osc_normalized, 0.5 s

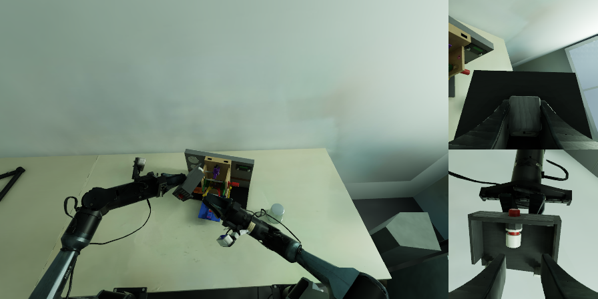R 227 -9 381, 41 84 35, -25 -27 93, 32. L 283 80 414, 45 -85 -26, -31 -42 85, 26. Camera -54 -41 936, 66 -3 -75, -3 -100 1

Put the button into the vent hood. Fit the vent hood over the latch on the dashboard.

[0.124, -0.131, -0.163, 0.171, 0.426, -0.108, 0.34, 0.154, -0.098, -0.128, 0.223, -0.111, 0.092, 1.00]
